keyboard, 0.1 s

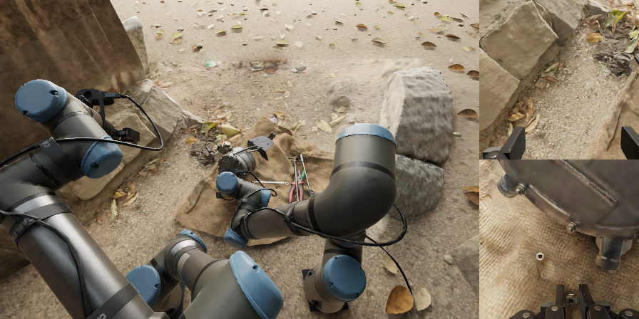R -33 940 513, 5 94 35, 100 -6 3, 17. L -368 518 475, -4 87 49, 100 1 7, 88. Camera 964, 0 79 62, 100 0 0

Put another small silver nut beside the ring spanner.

R> x1
